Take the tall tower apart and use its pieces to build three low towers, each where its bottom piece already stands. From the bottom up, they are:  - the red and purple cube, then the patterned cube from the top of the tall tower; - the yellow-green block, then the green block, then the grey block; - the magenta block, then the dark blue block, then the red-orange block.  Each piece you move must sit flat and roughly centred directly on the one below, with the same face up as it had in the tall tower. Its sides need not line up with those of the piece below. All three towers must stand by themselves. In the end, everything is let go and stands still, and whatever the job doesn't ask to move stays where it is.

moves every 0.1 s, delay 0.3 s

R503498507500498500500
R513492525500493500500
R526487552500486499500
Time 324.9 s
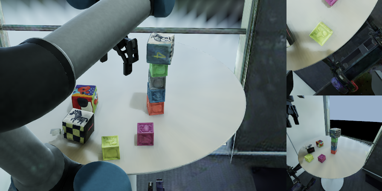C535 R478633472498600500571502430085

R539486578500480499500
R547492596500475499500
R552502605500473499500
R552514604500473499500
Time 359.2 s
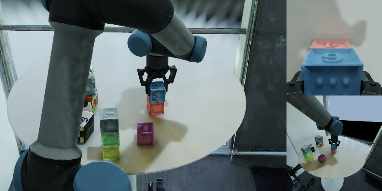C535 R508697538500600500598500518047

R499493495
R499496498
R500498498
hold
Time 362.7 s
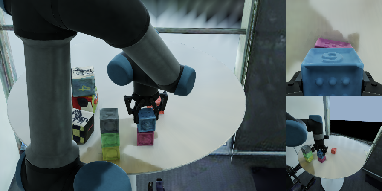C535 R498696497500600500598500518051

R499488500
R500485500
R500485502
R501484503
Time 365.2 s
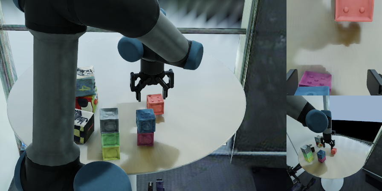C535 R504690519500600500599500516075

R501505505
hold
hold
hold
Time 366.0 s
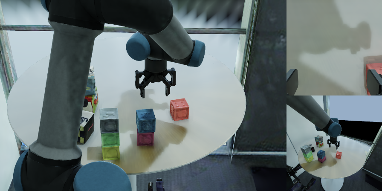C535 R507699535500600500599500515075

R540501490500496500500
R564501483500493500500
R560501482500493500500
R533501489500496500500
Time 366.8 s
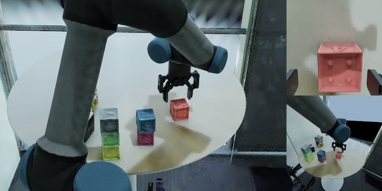C535 R526699530500600500597500522075

R503504500
R507508500
R507512500
R506512500500499500500
R503514500
R502516500
R500517499
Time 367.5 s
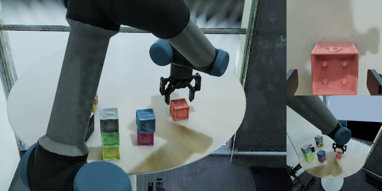C535 R528702530500600500597500522075

R500517499
R500516499
R500511499500500500460
R500505499500500500460
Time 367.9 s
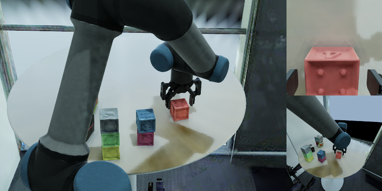C535 R529708530500600500597500523075

R499501499500500500460
R500500499500500500460
R500500499500500500460
R500500499500500500460
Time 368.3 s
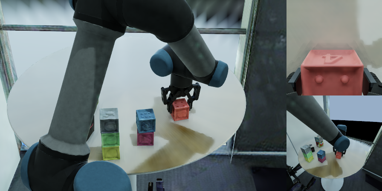C535 R529711530500600500597500523055

R500494499500500500460
R500488499
R499484498
R499482499
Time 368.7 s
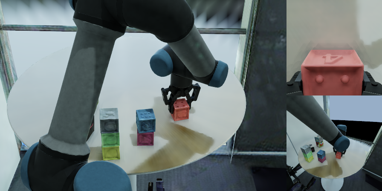C535 R529711530500600500597500523049

R499482499
R498482497
R496482496
R496483496
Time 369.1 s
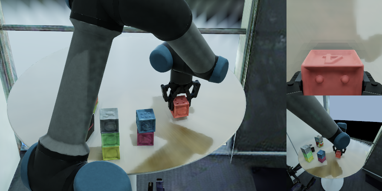C535 R528707529500600500597500523049

R497489498
R499495499
R499498500
R499498500
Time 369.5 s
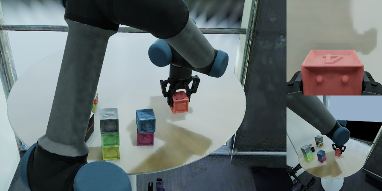C535 R527701528500600500597500523049

hold
hold
hold
hold
hold
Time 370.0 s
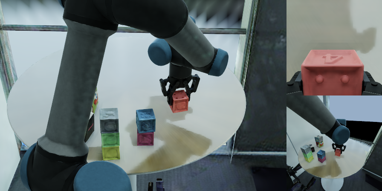C535 R527700528500600500597500523049

R494492494
R479472479
R460448458
R445435440
R440438431
R446452436
R463471454
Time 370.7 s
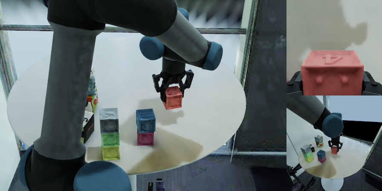C535 R518689519500600500597500523049

R483488478
R496498494
hold
hold
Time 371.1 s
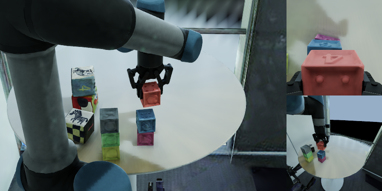C535 R501673499500600500597500523049

hold
R498506500
R496511499
R494515498
R496516498
R497517498
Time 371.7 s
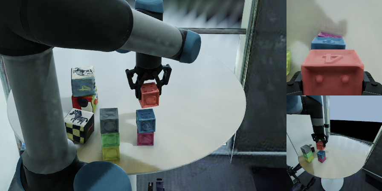C535 R500673498500600500597500523049

R498517499
R499512499
R499509500
R500507500
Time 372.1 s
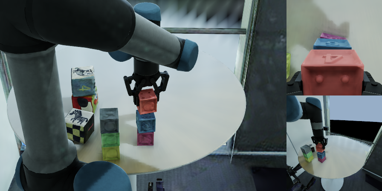C535 R499679497500600500597500523049

R500506500
R500505499
R500503499500500500526
R500502499500500500526
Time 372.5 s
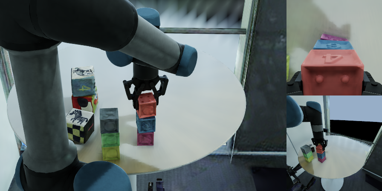C535 R498682497500600500597500523049

R501500500500500500526
R501500500499500500521
R501494500500500500519
R500487500500500500510
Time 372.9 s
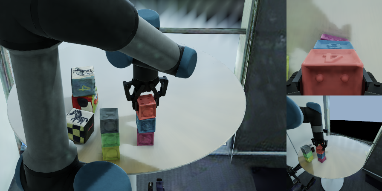C535 R498683497500600500597500523060

R500482501500500500510
R501481502
R501481502
R501486502
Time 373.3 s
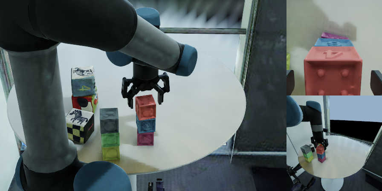C535 R498681496500600500597500523084

R501486501
R501484502
R501480502
R501480502
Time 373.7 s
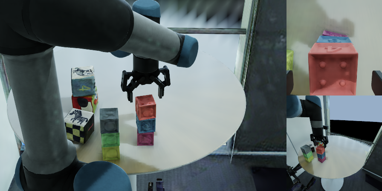C535 R498676497500600499597500523085

R500480501
R500485501
R501491502
R501496502
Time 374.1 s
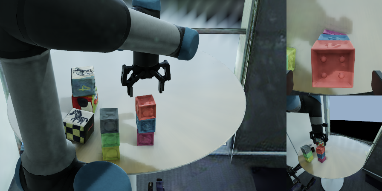C535 R498670497500600499597501523085

R501497502
R501497501
R501497501
R500498501
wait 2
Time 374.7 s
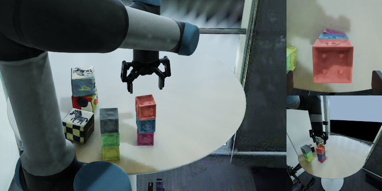C535 R498668497500600499597500523085

hold
hold
hold
hold
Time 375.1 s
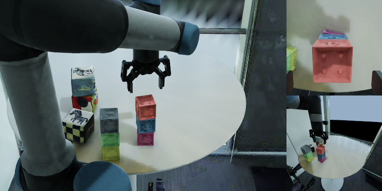C535 R498667497500600499597500523085

hold
hold
hold
hold
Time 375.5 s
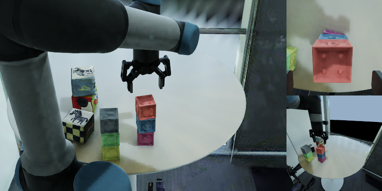C535 R498667497500600499597500523085

hold
hold
hold
hold
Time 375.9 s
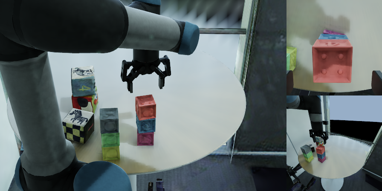C535 R498667497500600499597500523085

done
